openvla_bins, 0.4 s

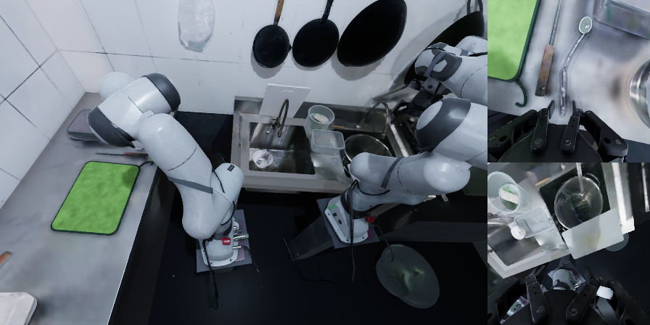R 702 -161 906, -15 67 73, 90 40 -18, 85. L -508 -92 1128, -28 54 79, -15 -84 52, 43. Camera 1274, 8 -55 -83

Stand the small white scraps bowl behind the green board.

128 128 128 128 128 128 244 140 99 83 128 128 128 120
